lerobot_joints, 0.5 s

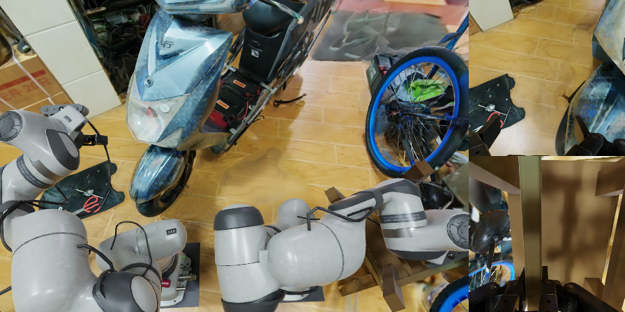R joints -73 -55 -19 -166 0 133 72, 44 -598 513, 28 -32 -91, -27 88 -40, 18. L joints 16 -50 21 -153 1 128 30, 344 450 584, 46 -2 -89, 1 -100 3, 88. Camera -172 -17 1348, 50 -2 -86, -4 -100 0
{"right_j1.pos": -73.5, "right_j2.pos": -55.3, "right_j3.pos": -19.2, "right_j4.pos": -165.6, "right_j5.pos": 0.0, "right_j6.pos": 132.6, "right_j7.pos": 72.2, "right_grip.pos": 20, "left_j1.pos": 15.7, "left_j2.pos": -49.6, "left_j3.pos": 20.5, "left_j4.pos": -152.6, "left_j5.pos": 1.2, "left_j6.pos": 128.1, "left_j7.pos": 30.1, "left_grip.pos": 100}

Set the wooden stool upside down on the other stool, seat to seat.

{"right_j1.pos": -70.7, "right_j2.pos": -42.5, "right_j3.pos": -18.8, "right_j4.pos": -157.2, "right_j5.pos": 0.9, "right_j6.pos": 127.0, "right_j7.pos": 74.3, "right_grip.pos": 0, "left_j1.pos": 15.7, "left_j2.pos": -49.6, "left_j3.pos": 20.5, "left_j4.pos": -152.6, "left_j5.pos": 1.2, "left_j6.pos": 128.1, "left_j7.pos": 30.1, "left_grip.pos": 100}
